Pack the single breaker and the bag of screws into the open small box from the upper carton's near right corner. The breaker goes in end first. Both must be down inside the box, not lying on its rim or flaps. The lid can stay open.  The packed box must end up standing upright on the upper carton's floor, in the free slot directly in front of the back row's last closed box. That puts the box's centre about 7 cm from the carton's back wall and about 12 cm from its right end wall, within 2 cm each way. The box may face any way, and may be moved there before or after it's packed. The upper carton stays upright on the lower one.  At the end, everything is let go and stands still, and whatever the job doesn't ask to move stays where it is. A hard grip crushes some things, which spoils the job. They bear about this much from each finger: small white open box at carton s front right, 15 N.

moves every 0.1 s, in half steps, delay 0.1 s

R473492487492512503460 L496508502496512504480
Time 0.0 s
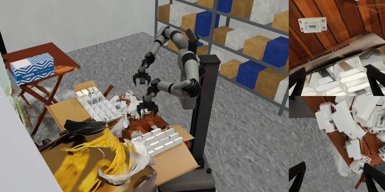C536 R503788688501600501400501494089e550701746 L513789593502600499599498513089e571700546

R450488475485524507460 L494518503493526505480
R456494479487520509460 L498518504494522503490
R468504477486518503475 L498518504494522503500
R456500474483524504491e477516490 L493520505491528505500e487488511
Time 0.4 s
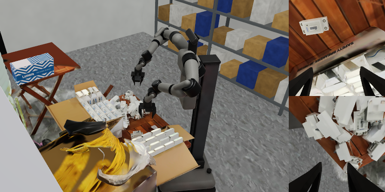C536 R494784683495600492400496507031e547703745 L511791593497600494600503497068e570700547

R456496479487520507500e479508488 L498518504494522503500e487486511
R460494478487520505500 L485510505495522508500
R444488472483526508500 L479512506493528511500
R456496479487520507500 L493518505493522505500
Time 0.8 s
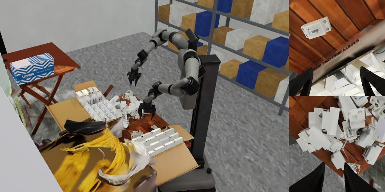C536 R481779678484597482404489524029e544707743 L510795593492599489598505479068e568699548

R470508479486520501500 L497520508495522506500
R454500473483526504500 L489520505493528509500
R456496479487520507500e481526488 L496518504493522505500e487494509
R466504475486518503500e481528486 L493516505493522505500e485494511
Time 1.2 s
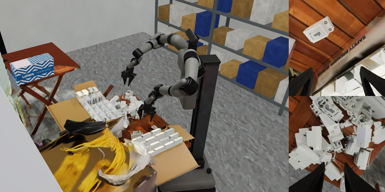C536 R472778673477594475409488539029e539714741 L510799594488598486593507464068e567699549

R453496471483524504500 L485516509493528509500
R452490475487520507500 L491516507495524506500
R465502472486518503500 L495518506495524506500
R456504474481524504500 L489518505493528509500
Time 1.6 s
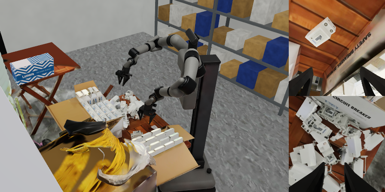C536 R463775668469590469415489552029e535720738 L508801595481597485586509449068e565699550

R460500480485520505500 L495518506493522505500
R466504475486520503500 L493516507493522505500
R453500471483524504500 L489518509493530507500
R460502476486520503500e483532470 L495518508496524504500
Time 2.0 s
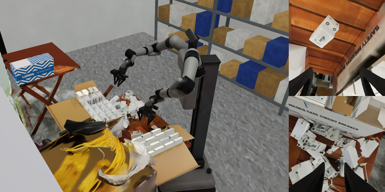C536 R451771664457583465426490566029e532729733 L507805596474595483575509434068e563699551

R465502472486518503500e483532466 L495518506495522506500
R449494471483524506500 L491520507493528507500
R454490473485520507500 L497520508494522503500
R467502469486516503500 L495516508495522506500
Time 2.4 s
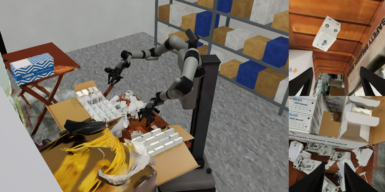C536 R442768659449578463436494576029e529736725 L506808596469594483564507423068e561700552

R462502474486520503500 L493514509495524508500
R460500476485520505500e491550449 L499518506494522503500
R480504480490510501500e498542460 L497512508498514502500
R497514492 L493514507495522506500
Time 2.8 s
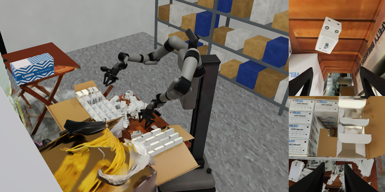C536 R434765655441571462445499584029e527742718 L504811597464592484553506416068e559701553

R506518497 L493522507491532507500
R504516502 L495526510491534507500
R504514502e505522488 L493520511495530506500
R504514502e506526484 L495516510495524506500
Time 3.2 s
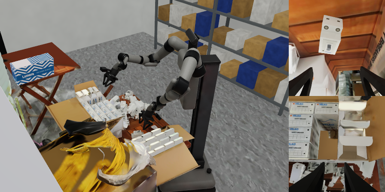C536 R434766656441572463446498584029e527744716 L502814598456589487534504406068e557702555

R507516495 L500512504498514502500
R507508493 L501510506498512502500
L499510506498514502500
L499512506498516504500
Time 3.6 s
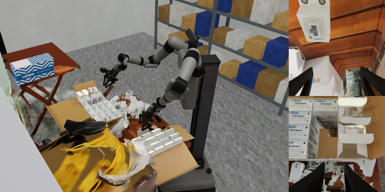C536 R435768655442573463445499584029e527747714 L502816598453588489526501403068e555703556

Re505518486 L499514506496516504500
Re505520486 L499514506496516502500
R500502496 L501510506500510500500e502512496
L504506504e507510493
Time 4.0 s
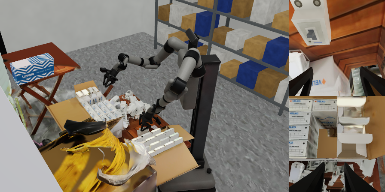C536 R435768655442573463446500584029e527748713 L501818599450586491516499401068e554704556

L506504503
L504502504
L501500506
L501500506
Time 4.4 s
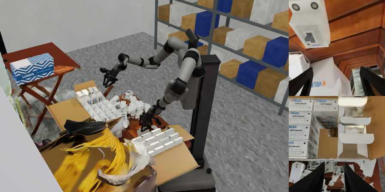C536 R435768655443573463445500584029e527748713 L501819598451587491517499401068e555705556

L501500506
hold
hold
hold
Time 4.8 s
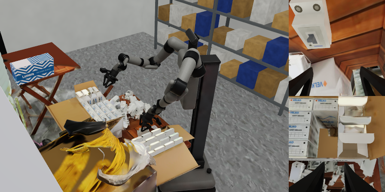C536 R435768655443573463446500584029e527748712 L502819599451587491516500401068e554706556

hold
R482524494 L518504516500498500500
R465546486 L539510532500494500500
R458560482 L552514539498492500500
R473530487 L542516524
R473518485e492502477 L535524528500496498500
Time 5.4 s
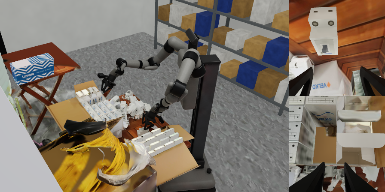C536 R430780653444575464446501584029e526748709 L509820605451587490519500402068e554710556

R468526483e493504473 L537532528500494500500e498552500
R477530486 L544534526e504548498
R487522491 L527540511
R487514493 L496538498
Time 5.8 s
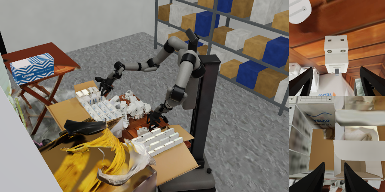C536 R426784651443574463446500584029e525748706 L515826610452587490521500402068e553717557

R489514493 L493542493
R490512495 L502536500
R492512495 L498524502
R496508498 L494518499
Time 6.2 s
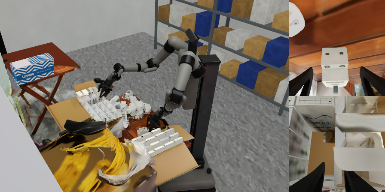C536 R424786649443573463446500584029e524748704 L515833609452587489522499402068e553722558

R500504500 L494518499
R500504502 L496516500e506520499
L496512500e506518499
L502514496
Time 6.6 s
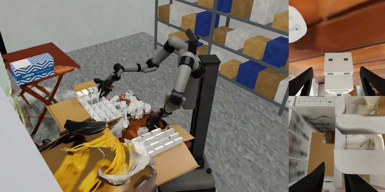C536 R423786649443573463446500584029e524748704 L514835611451586490521501402068e553725558

R500504500 L505516490
R500504500 L501514492
R500502502 L499510494
L496506498
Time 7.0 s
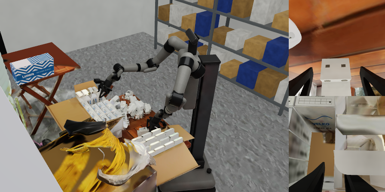C536 R423787649443573463445500584029e524748704 L515838609452587489522499402068e553727558

L496504500
L496502500
hold
L496502498
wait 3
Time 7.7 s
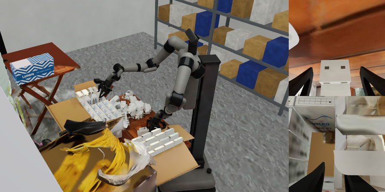C536 R423787649443573463445500584029e524748704 L514838609452587489522499402068e553727558

hold
R500500500500500502476
R500502500500500500476
R500498500500500500488
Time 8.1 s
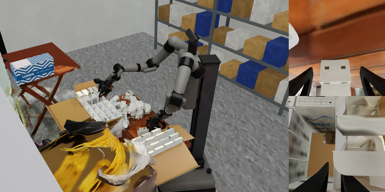C536 R423786649443573463445500584002e524748704 L514838609452587489522500402068e553727558

hold
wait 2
L496500502
L492500501
L492500499500500500460
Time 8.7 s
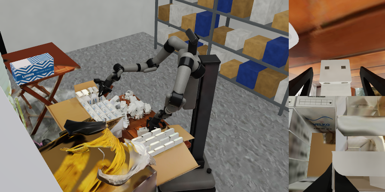C536 R423786649443573463445500584002e524748704 L513838609451586489522500402068e553727558

L498500498498500500460
L502500498498500500460
L502500498498500500462
L504502496498498498462
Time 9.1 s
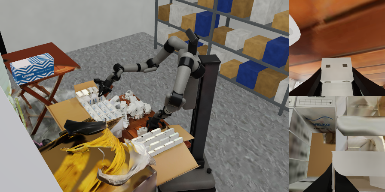C536 R423786649443573463445500584002e524748704 L513838610451586489521500402038e553727559

L502502496498498498462
R500476498
R500452496
R503432494
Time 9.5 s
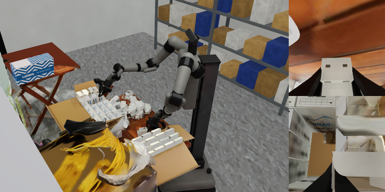C536 R424785649444574463445501584002e523747704 L513838609451586489522500402038e553727559

R499414492
R497438494
R501438492 L504456500
R505424486502500502500 L506410501
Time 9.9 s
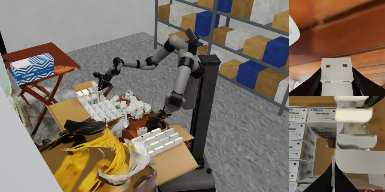C536 R425773649444574463446500584002e521743703 L514836609452587488523499403038e553724558

R504404480498500502500 L500392504502494502490
R503392474494500503500 L496406496502486500490
R506414460494500501500 L504426498505476492490
R512436445494498497500 L502438498505468490490
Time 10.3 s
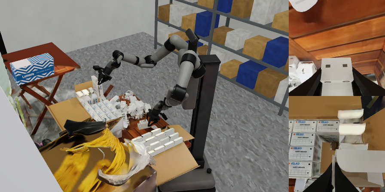C536 R425755646443573463447501585002e518740699 L515818610456589485531499405038e556713554

R513464427494498497500 L494444501505466492490
R510480423494500497500 L488444503507468495490
R508494442 L492460501504478496490
R484502456496500498500 L490458499509478495490
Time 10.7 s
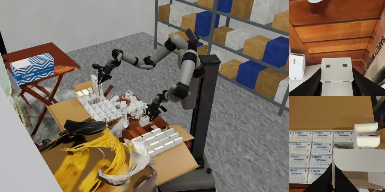C536 R428750631445573459445506583002e516737689 L515809610466592479550499413038e558709553

R462510460496500498500e488466463 L486450501513472493490
R446512460e482444460 L472438499519470494490
R443502452494498499500 L472442497523472492490
R460490474 L480464496514486497490
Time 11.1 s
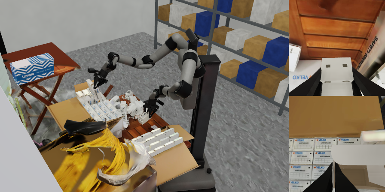C536 R418755626447574458447509584002e514731683 L513799610478596485567503426038e562705551

R487484485 L478462500516486498490
R497488492 L474452503523480492490e517466496
R499496494 L458438500526474497490e517458496
R498496496 L458438496524474496490
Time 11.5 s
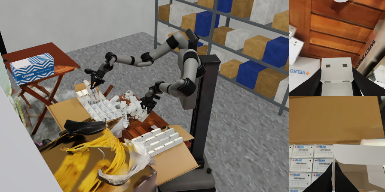C536 R417754625447573458446509584002e513726681 L509791611486599497576509436038e565700549

R498496496 L459442490525472494490
R500498496 L459442492525472494490
L463446492525474492490
L465448492525474492490
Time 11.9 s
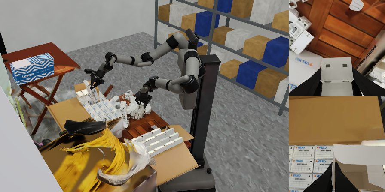C536 R417754624446573457446509584002e513726681 L502779611493599512588512454038e568695548

L463448490523472492490e508474503
L465446492523472492490e506476505
L456440494523474494490
L458440496525474494490
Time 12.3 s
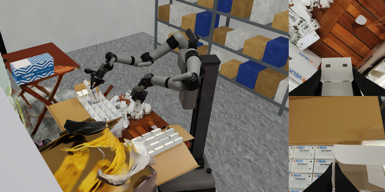C536 R417754624446573457446509584002e513726681 L496768611497596529596511473038e570691548

L463444488523472492490
L467446491523472490490
L467450491521474492490
L471458489517478494490
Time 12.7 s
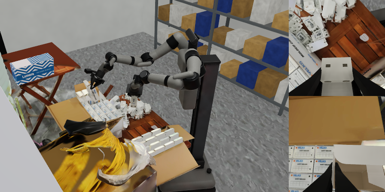C536 R417754624446573457446509584002e513726681 L490757610497589545600507493038e570690548

L479468490513482493490
L485480490506488497490
L485482492504490498490
L486480495506490499490
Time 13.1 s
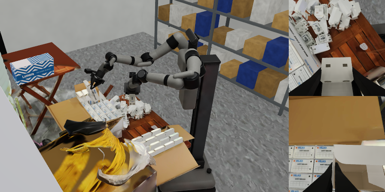C536 R417754624446573457446509584002e513726681 L488753610497586552600502502038e570690548

L483478492506490501490
L486482495504492500490
L487486493502492500490
L487486493502492500490
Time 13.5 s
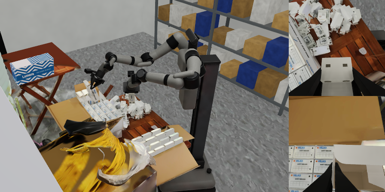C536 R417754624446573457446509584002e513726681 L486750609496583555600500507038e570689548

L486486495502494500490
L486486495502494500490
L490486497502494500490
Re497492506 L492490497
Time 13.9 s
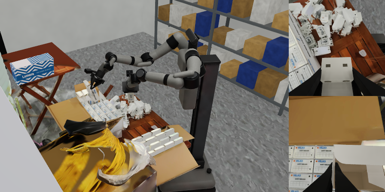C536 R417754624446573457446509584002e513726681 L485748609495582557599499510038e569689548

Re497492506 L492494495
L492496495
R495498508 L492496495
R497500506 L494496495
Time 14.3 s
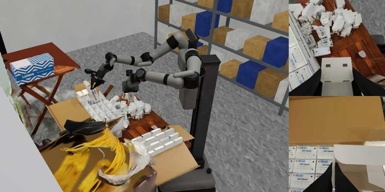C536 R417753623447573457445510583002e513725681 L484748609495582557599499511038e569689548

R498500504 L494496495
L496498498
L496498498
hold
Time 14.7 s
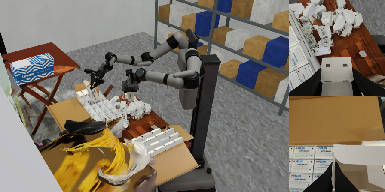C536 R416753624446573457446509584002e513725681 L484748609494582557599499511038e569689548

hold
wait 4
R498498502489500509500
R497496506480502518500
R499508512476504520500
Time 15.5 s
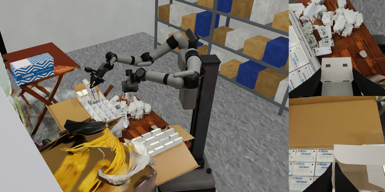C536 R415749623440564452445510583002e514729684 L484747609494582557599499511038e569689548

R500524516478504516500
R501534514487502509500
R501536506
R497524506
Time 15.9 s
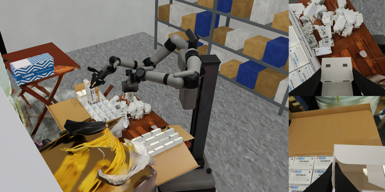C536 R415754626435555448446514583002e517740689 L484747609494582557599499511038e569689548

R493510511502500502500e502506498
R497510508508500505500e504510496
R507512493510500505500
R512514483512498505500
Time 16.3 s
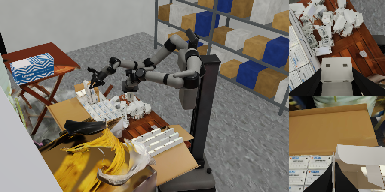C536 R414756627433555451446509584002e518741689 L484747609494582557599499511038e569689548

R512514481511500507500
R510510485507500507500
R510512485504500502500
R507512489
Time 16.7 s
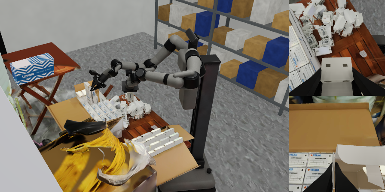C536 R416758625431556454445502584002e518743688 L484747609494582557599499511038e569689548

R505510490
R505514494e509518489
R502514496e509520489
R505516492
